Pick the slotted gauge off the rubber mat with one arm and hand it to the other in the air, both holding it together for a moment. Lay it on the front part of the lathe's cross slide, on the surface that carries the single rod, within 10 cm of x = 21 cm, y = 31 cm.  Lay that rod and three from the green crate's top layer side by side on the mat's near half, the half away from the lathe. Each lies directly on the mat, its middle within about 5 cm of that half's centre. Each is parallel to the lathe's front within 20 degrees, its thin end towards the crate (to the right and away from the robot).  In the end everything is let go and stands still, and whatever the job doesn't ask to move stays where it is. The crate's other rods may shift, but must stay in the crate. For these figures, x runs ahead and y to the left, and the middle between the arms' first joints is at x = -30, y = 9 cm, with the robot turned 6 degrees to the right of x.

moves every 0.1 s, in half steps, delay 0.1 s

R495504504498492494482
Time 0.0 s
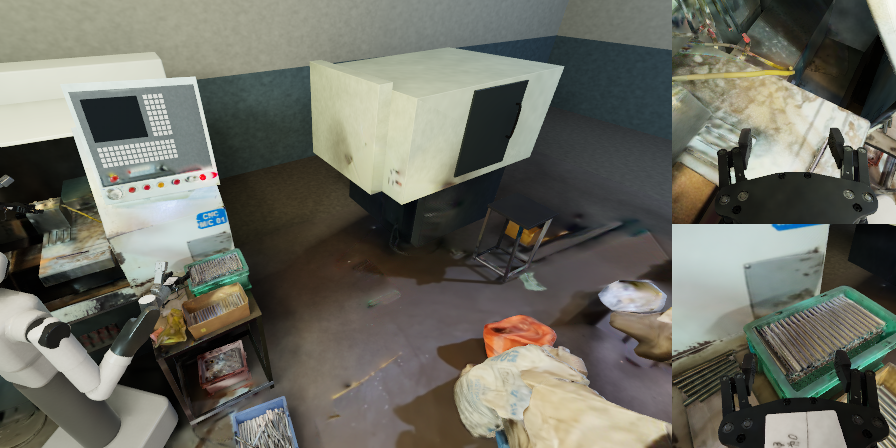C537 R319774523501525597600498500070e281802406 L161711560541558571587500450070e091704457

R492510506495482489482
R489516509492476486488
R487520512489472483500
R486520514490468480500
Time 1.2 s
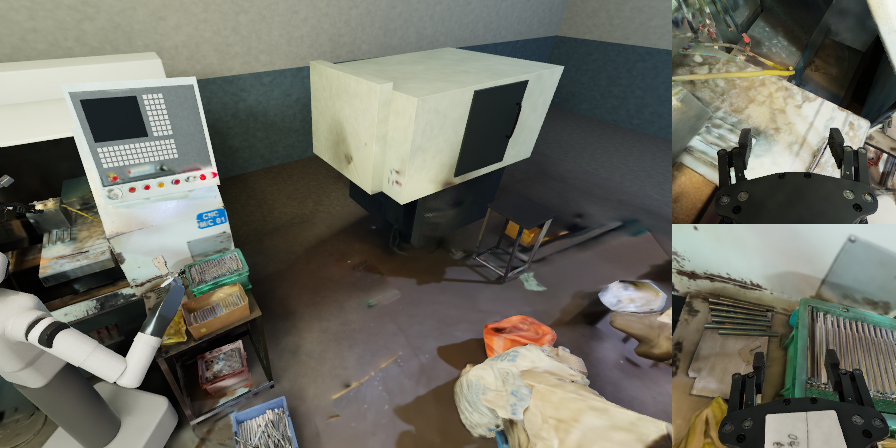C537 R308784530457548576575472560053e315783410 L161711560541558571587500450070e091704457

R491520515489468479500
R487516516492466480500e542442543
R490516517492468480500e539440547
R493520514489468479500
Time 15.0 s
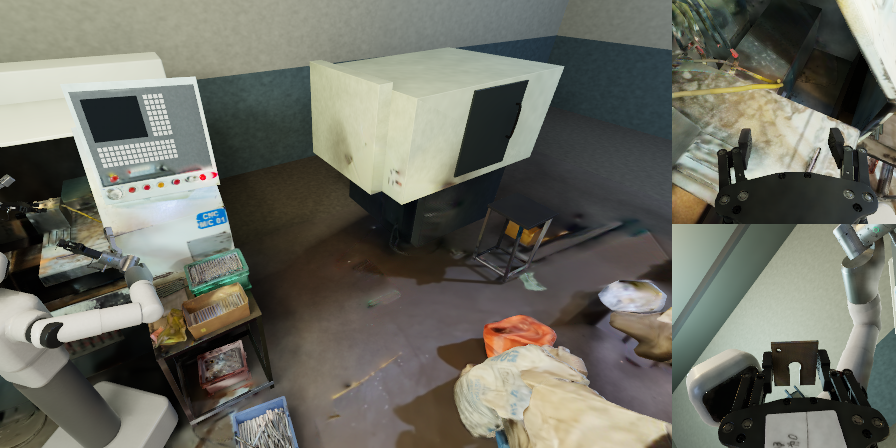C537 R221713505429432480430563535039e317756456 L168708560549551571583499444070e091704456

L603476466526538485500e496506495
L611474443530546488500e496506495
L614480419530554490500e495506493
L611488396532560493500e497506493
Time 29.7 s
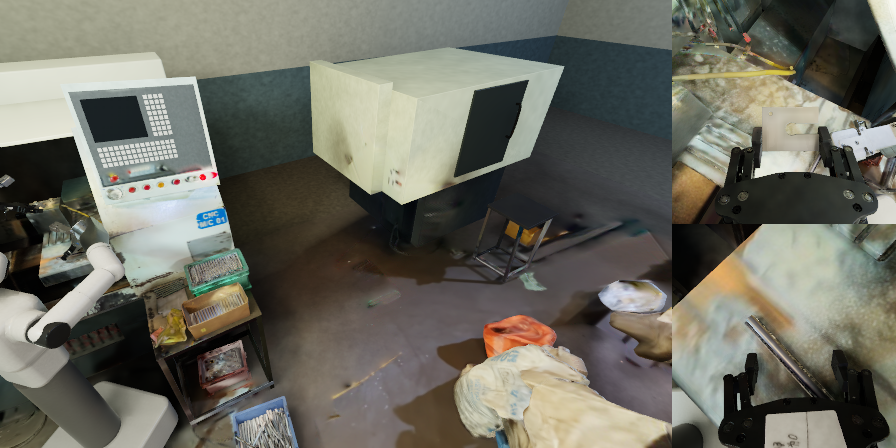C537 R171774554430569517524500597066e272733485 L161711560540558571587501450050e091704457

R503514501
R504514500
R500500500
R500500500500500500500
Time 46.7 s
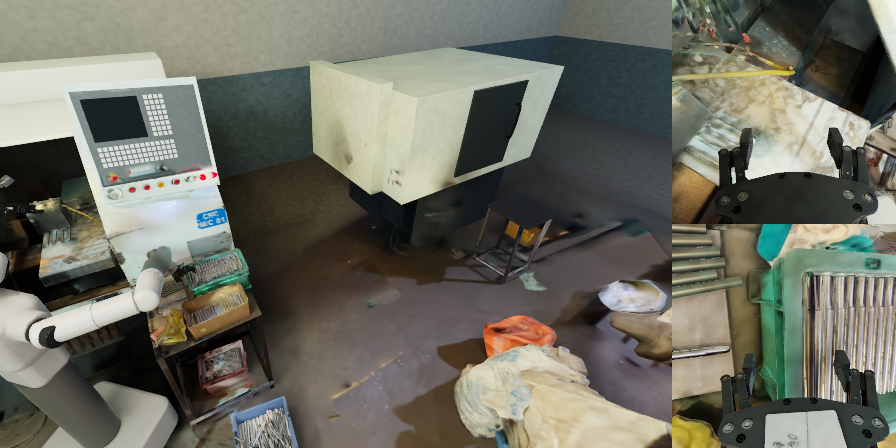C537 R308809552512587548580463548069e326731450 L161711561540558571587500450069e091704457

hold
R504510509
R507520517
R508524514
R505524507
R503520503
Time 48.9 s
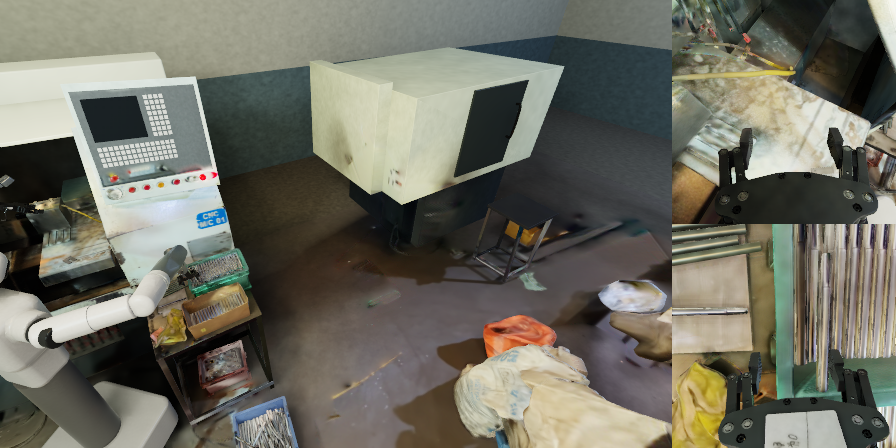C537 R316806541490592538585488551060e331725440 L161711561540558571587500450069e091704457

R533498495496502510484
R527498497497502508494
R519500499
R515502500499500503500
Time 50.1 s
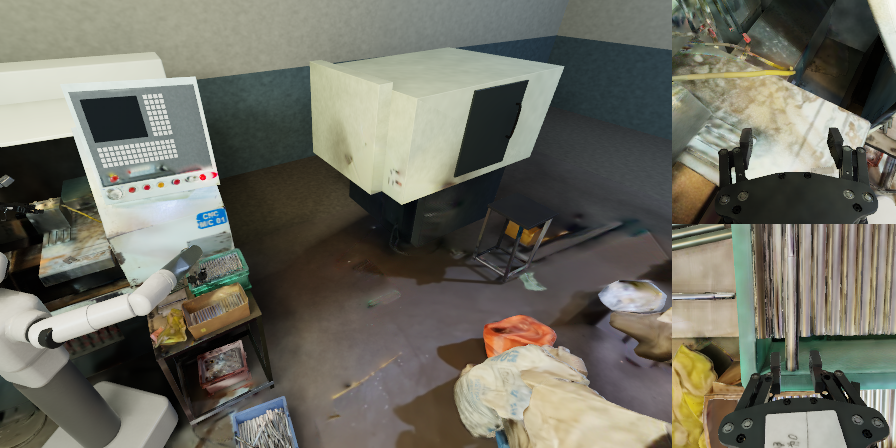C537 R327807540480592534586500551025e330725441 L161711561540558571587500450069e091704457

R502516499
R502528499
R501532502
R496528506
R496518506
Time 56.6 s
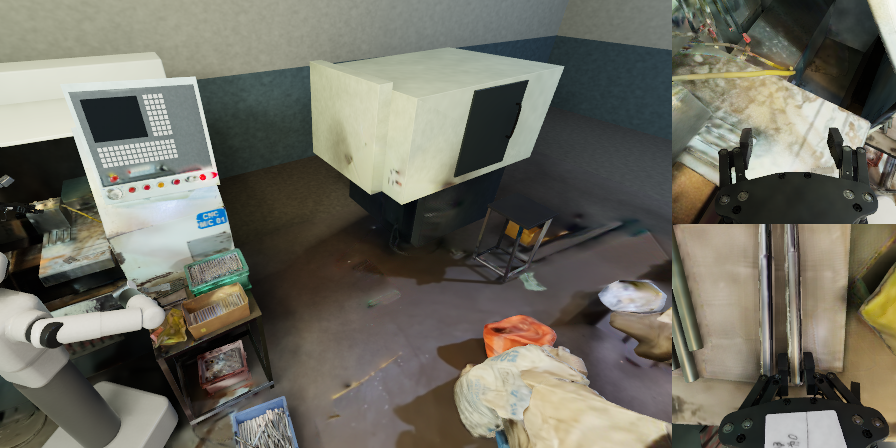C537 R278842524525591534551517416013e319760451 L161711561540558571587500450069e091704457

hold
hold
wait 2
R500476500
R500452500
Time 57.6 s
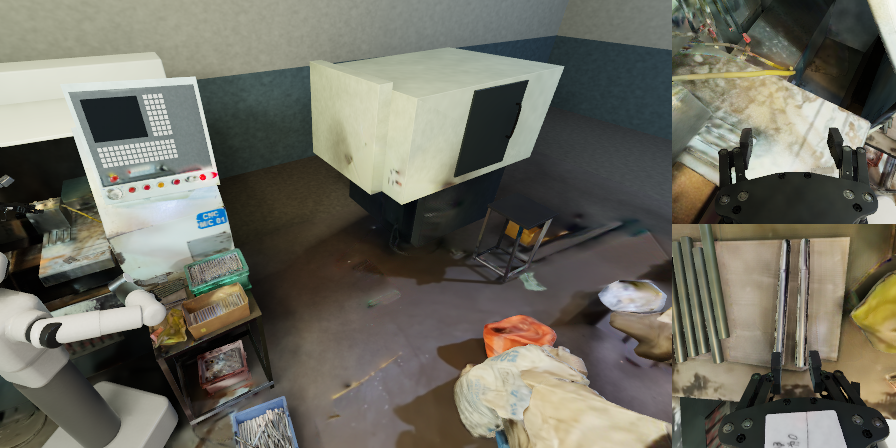C537 R279827525524590537559517421025e323753450 L161711561540558571587500450069e091704457

R529418523508466492500
R529432523505466491500
R533450523503466492500
R535458527503466492500
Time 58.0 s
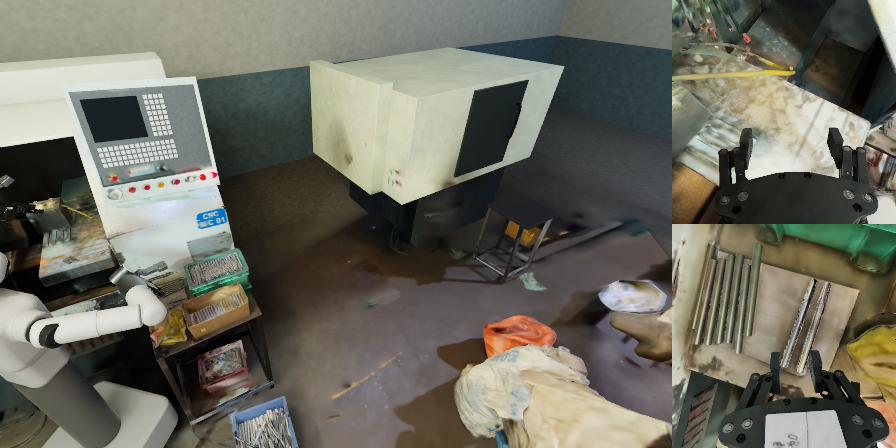C537 R283812530517587546578516440026e328745444 L161711561540558571587500450069e091704457

R541468526501466491500
R542472528501466491500
R544478527501468491500
R542482528501466491500
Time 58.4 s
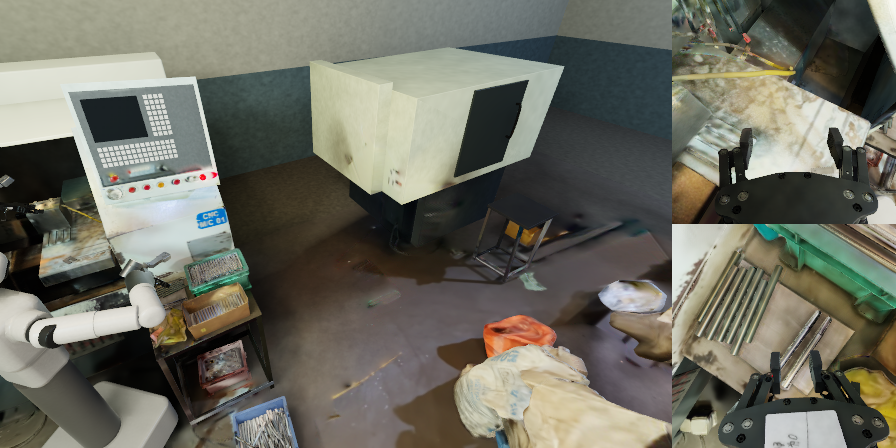C537 R289805535509586551592512463026e331740439 L161711561540558571587500450069e091704457

R542488528501466491500
R546490527499468492500e502504490
R546492527498468490500e500506496
R542494528499468492500
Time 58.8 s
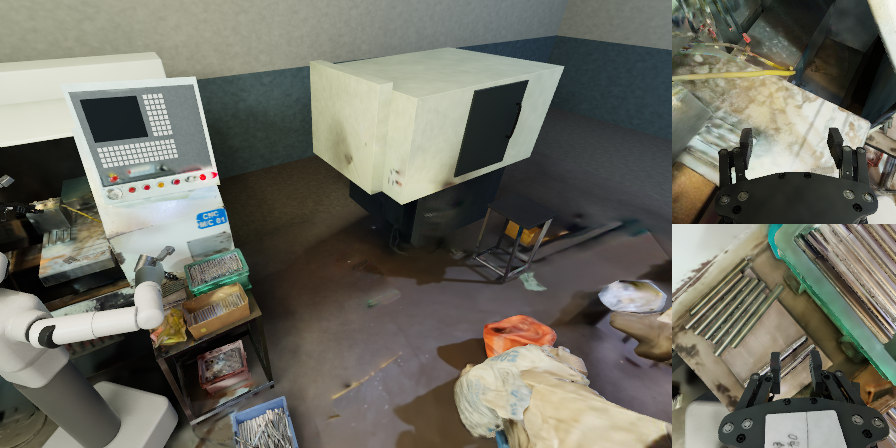C537 R296803541501585552599506489026e332739437 L161711561540558571587500450069e091704457

R542494528496466491500
R541492531496466491500
R541494531498468490500
R542500528495470489500
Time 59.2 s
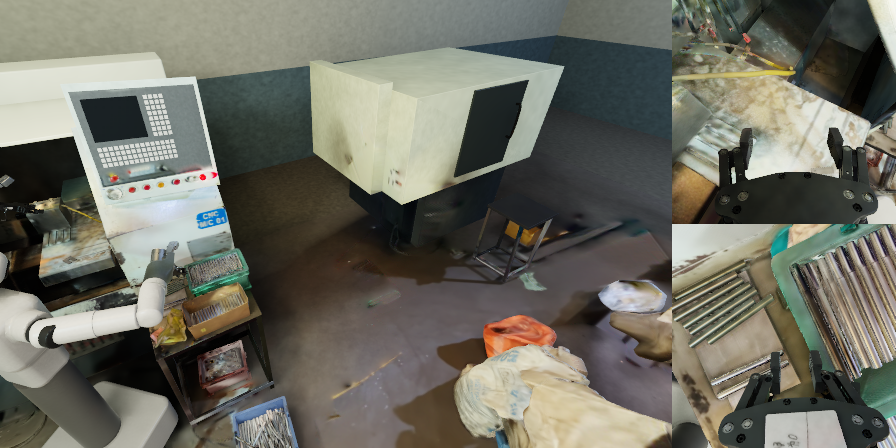C537 R304801548493586550599499515026e331738439 L161711561540558571587500450069e091704457

R543504530493470483500
R541506531493472483500
R524504521495484489500
R524506516495490489500e485472526
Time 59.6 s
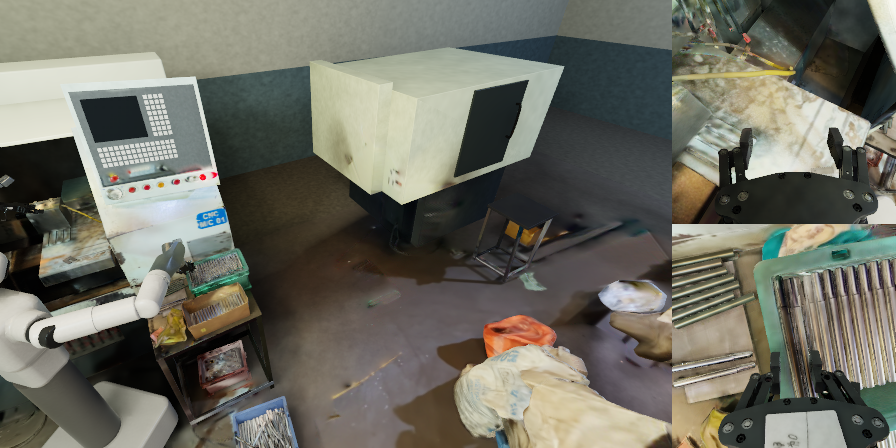C537 R311802553492589545593490536026e328733446 L161711561540558571587500450069e091704457

R519510516495488489500e484472528
R524508516497488486500
R519508514495492489500
R513506510497494493500
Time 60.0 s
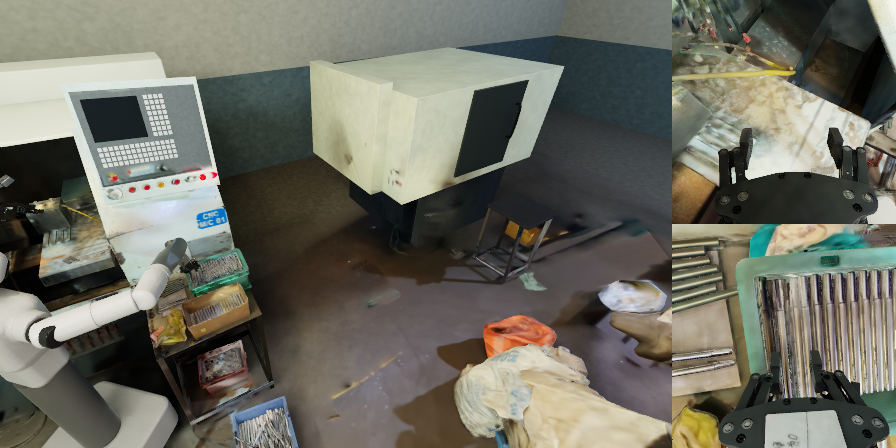C537 R315804556495591542589485543026e325729451 L161711561540558571587500450069e091704457

R510504509498494494500
R511506506498496494500
R512506508497496493500
R509506507497494493500
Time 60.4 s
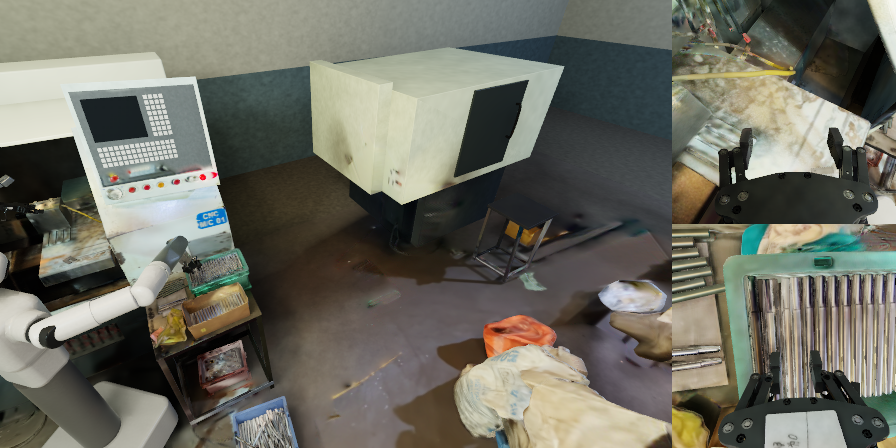C537 R318805558498592540586482547026e323728454 L161711561540558571587500450069e091704457

R508504508498494494500
R505502502
hold
hold
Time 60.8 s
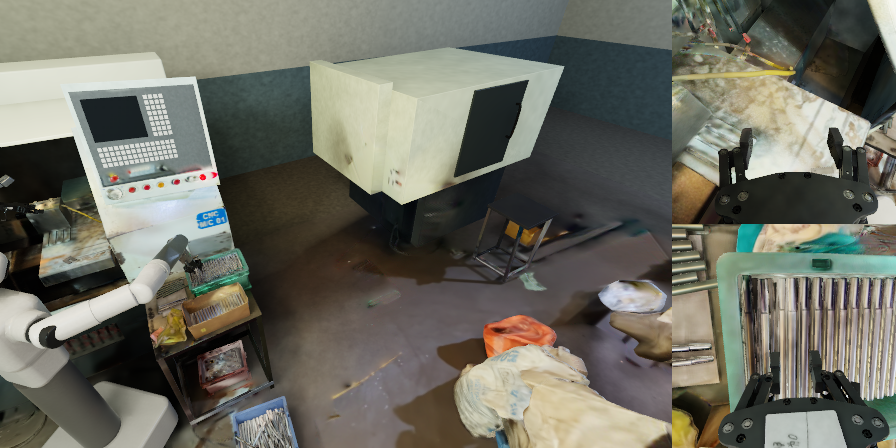C537 R319806559499592539584480550026e322728456 L161711561540558571587500450069e091704457

hold
R502514506
R500526511
R499530509
R500526506
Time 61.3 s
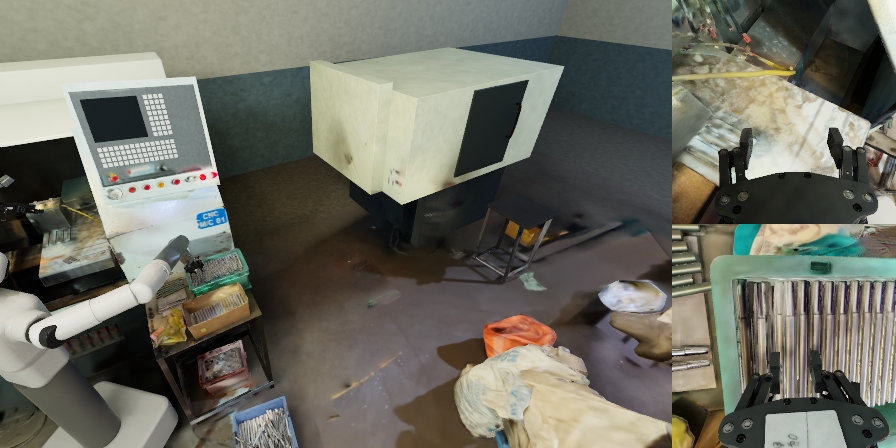C537 R319808560499592539584479550026e321729457 L161711561540558571587500450069e091704457

R502520504
R500518500
R497514493
R496516484
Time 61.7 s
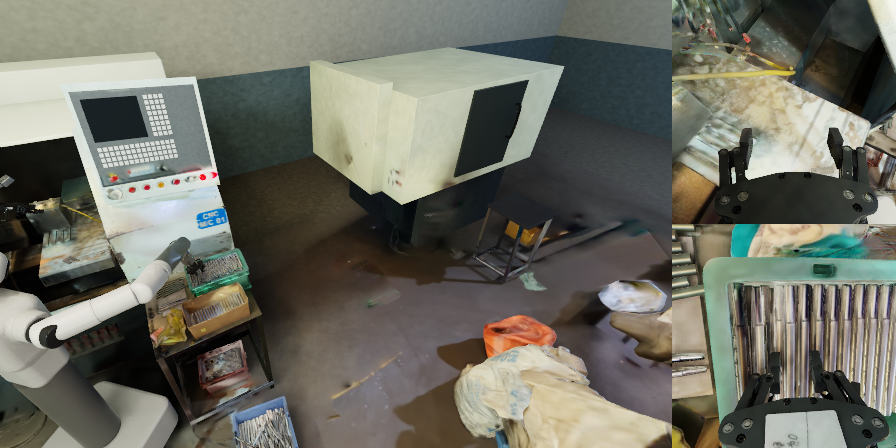C537 R319811561499592539584479550026e320730459 L161711561540558571587500450069e091704457

R502514473
R508514466
R513514462
R512514461
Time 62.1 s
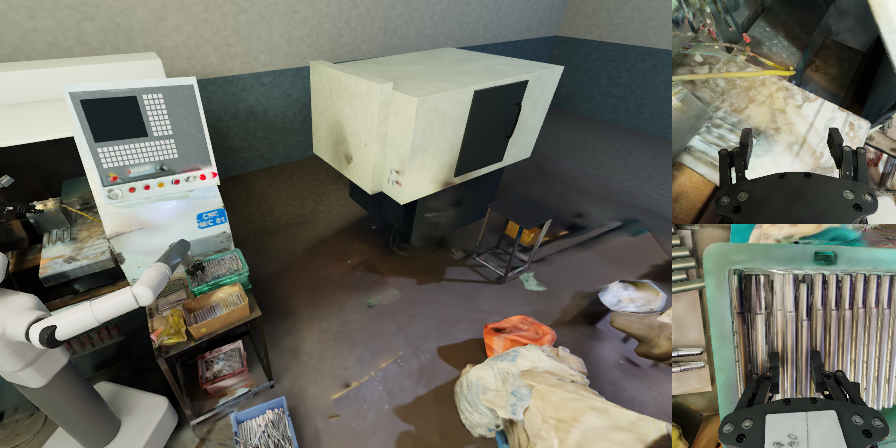C537 R320811559500591541584478550027e323730455 L161711561540558571587500450069e091704457

R513514462
R512512465
R510500468494502507500
R511486469493502514500e511498480
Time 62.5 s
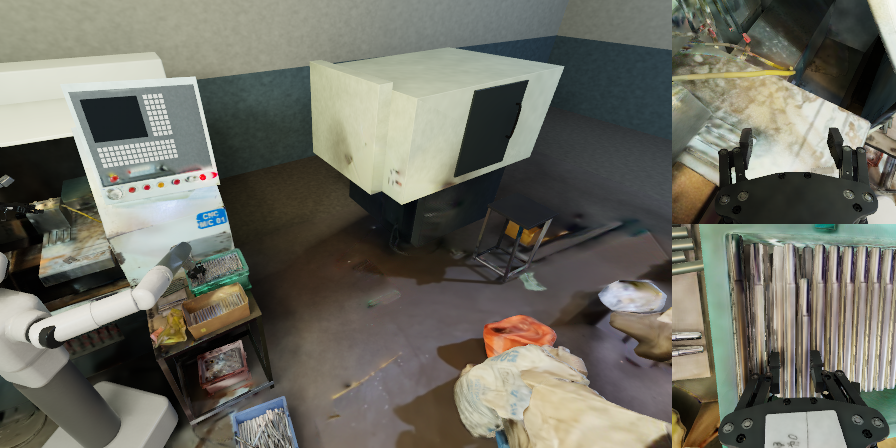C537 R323811554500591541584478550026e325730451 L161711561540558571587500450069e091704457

R516480470492500518500
R521480472495500519500
R523488482498502510500
R524496486498502505500
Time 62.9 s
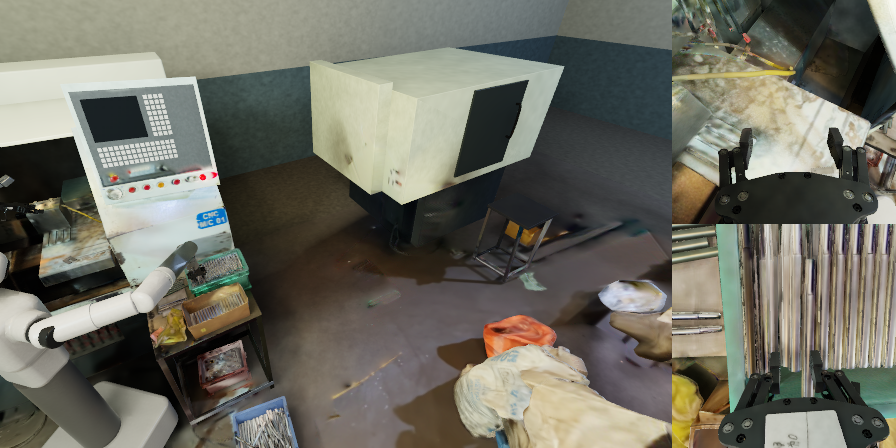C537 R325808548488592536586491551026e328729447 L161711561540558571587500450069e091704457

R520500485499500507500
R524498486499502507500
R523500488498502505500
R518500491498500505500
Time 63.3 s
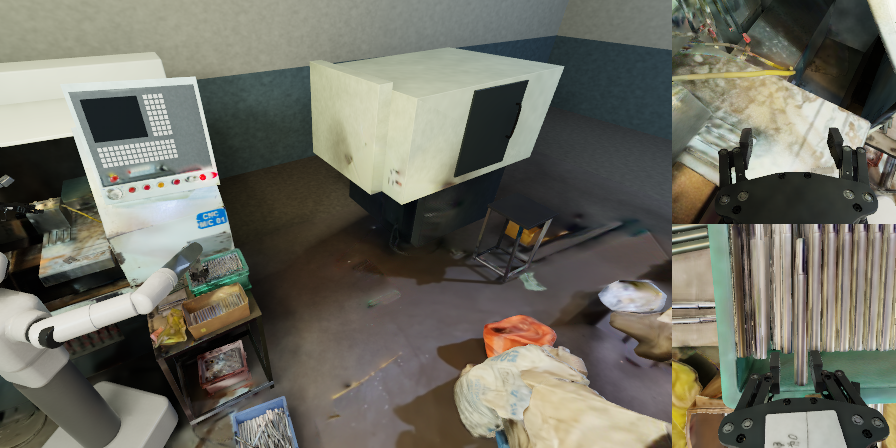C537 R329807545483592535586496551026e328729446 L161711561540558571587500450069e091704457

R516500491
R514500492499502503500
R514500492500502504500
R512500493
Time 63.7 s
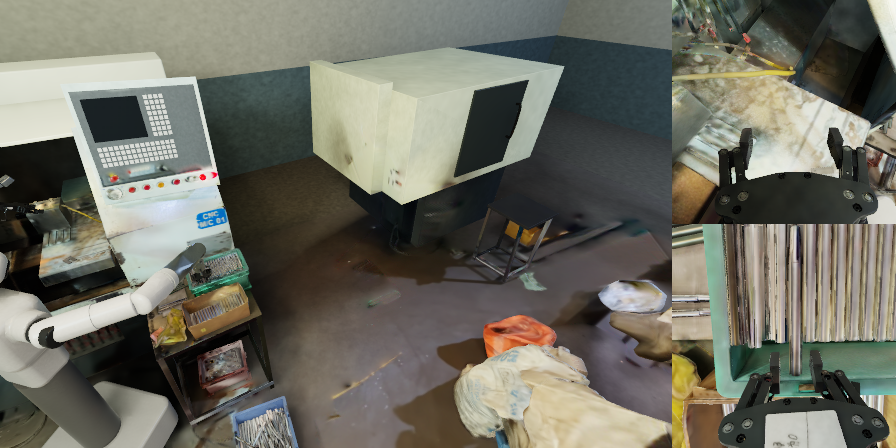C537 R331807544481592534586499551026e328729446 L161711561540558571587500450069e091704457

R508502494
R503502497
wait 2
R499514498
R496528500
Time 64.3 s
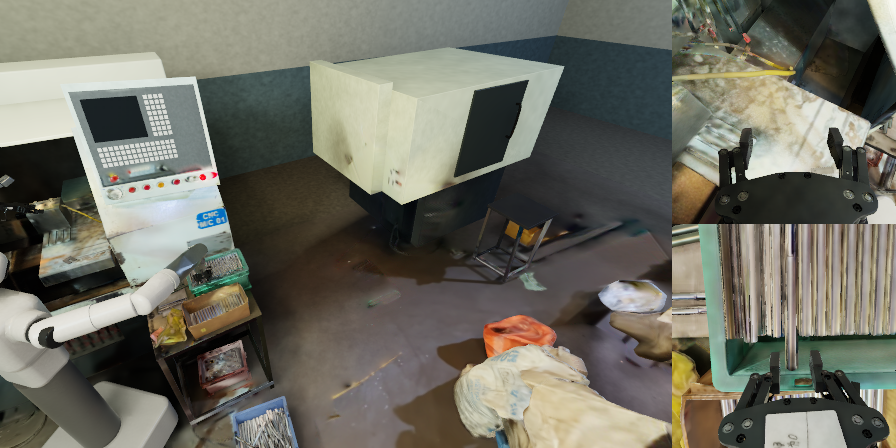C537 R332807543480592534586500551026e329729445 L161711561540558571587500450069e091704457

R494532502
R494526507
R494516507
R496510506
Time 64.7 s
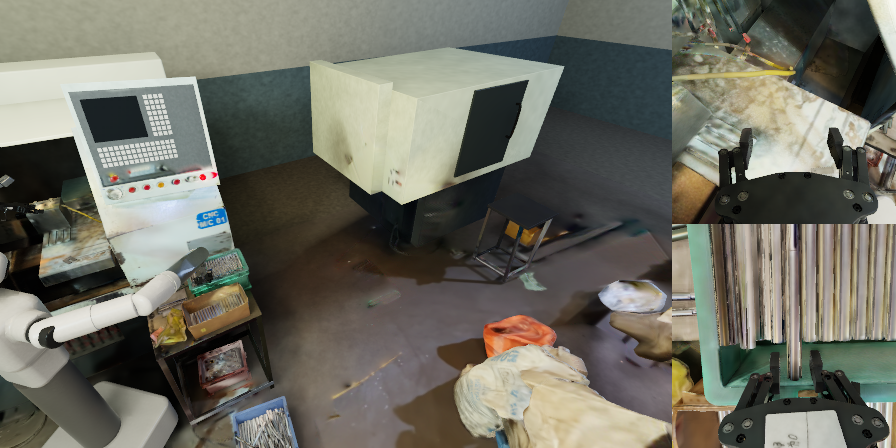C537 R332812543480592534586500550026e328731446 L161711561540558571587500450069e091704457

R497506503498500501474
R496502502498500501474
R498500501500500500485
R498500501500500500489
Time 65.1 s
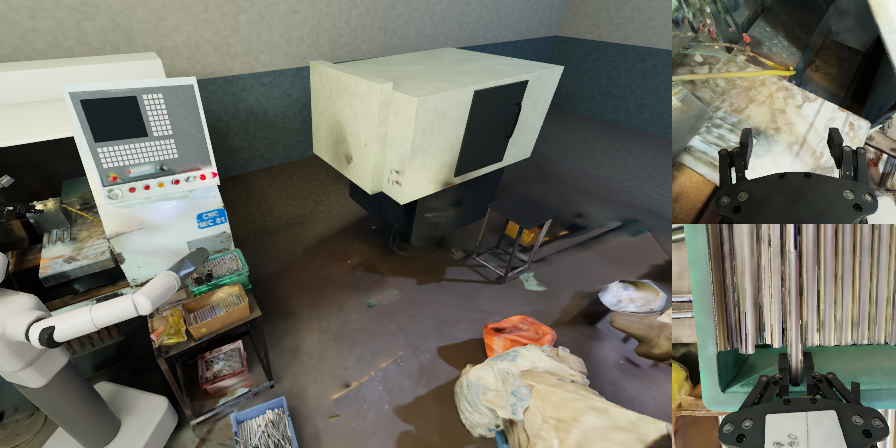C537 R332814544480592534586501550013e328732447 L161711561540558571587500450069e091704457

R498500501500500500489
R498500501500500500489
R498476501
R500450500
R487434495503510501490
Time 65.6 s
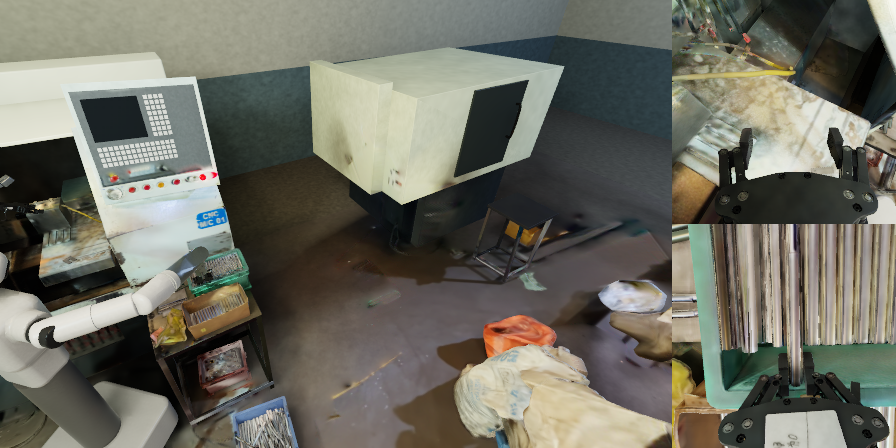C537 R331811543480592533586501551013e328731446 L161711561540558571587500450069e091704457

R475432491503522501490
R455458484502528504490
R447482481502532506490
R443500472500534506490
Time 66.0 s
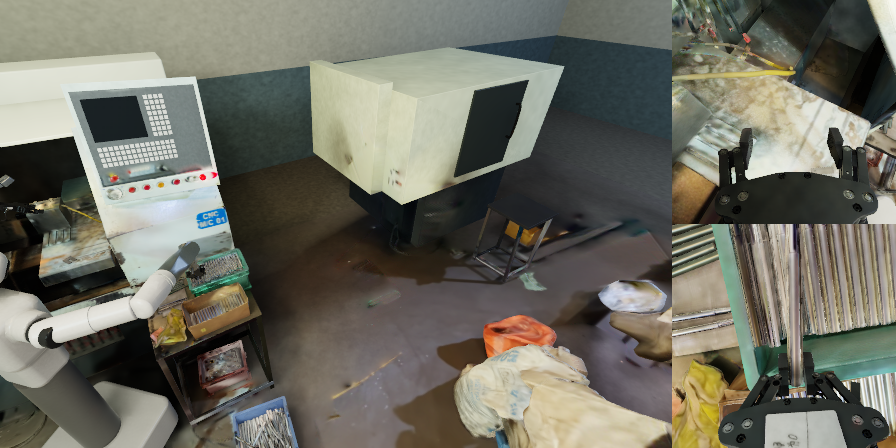C537 R325802541485592537594502534013e331728439 L161711561540558571587500450069e091704457

R443500472500534506490
R442500474502534506490
R444502473502536506490
R443502472500538506490
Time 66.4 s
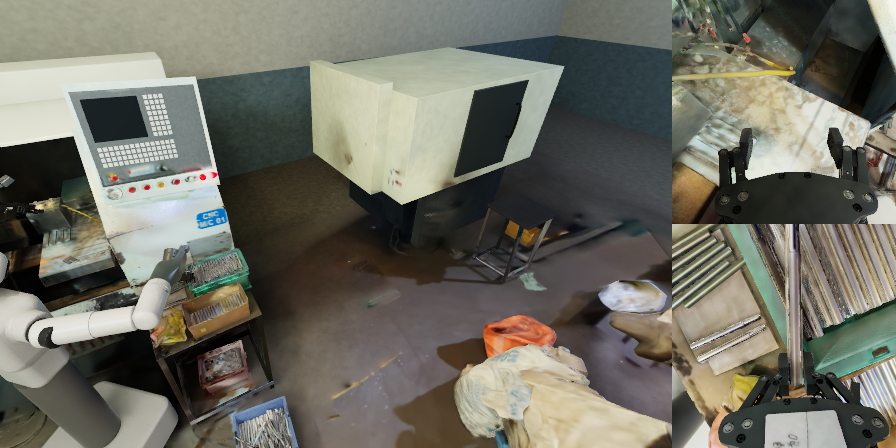C537 R314802536491591540599506509013e333734433 L161711561540558571587500450069e091704457

R442502470500538506490
R445500471500536504490
R447502472500536504490
R447502476502536504490
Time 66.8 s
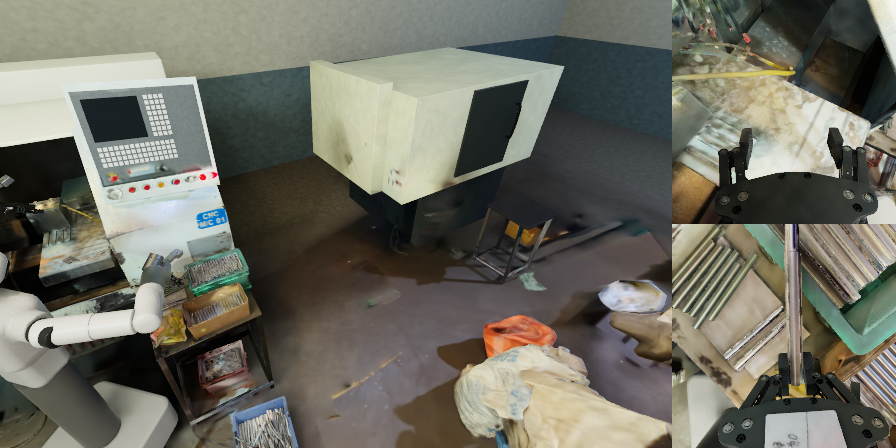C537 R304802531499591542597510480013e334735431 L161711561540558571587500450069e091704457

R444502475502534504490
R443512476500534504490
R445518477500534504490
R447530476500534504490
